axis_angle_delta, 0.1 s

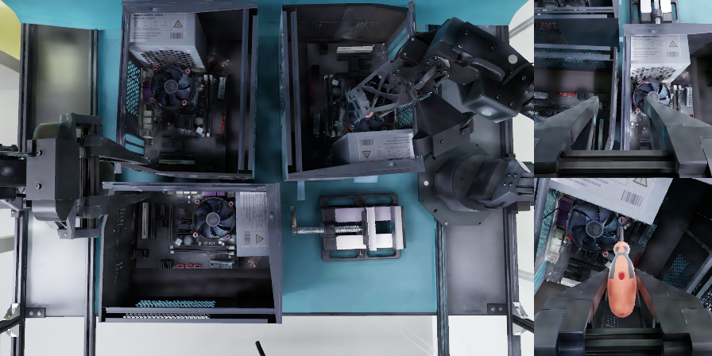R 141 -194 257, -3 3 -100, -41 91 4, 21. L 2 186 353, 0 -71 -71, -100 -1 1, 41. Camera -19 14 830, 5 -2 -100, -1 -100 2

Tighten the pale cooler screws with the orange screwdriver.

right position: -0.2 -0.2 -1.1; rotation: -0.10 0.15 0.98 6.8; gripper: 0.0
left position: 0.0 0.0 0.0; rotation: 0.63 -0.76 0.18 0.1; gripper: 4.2
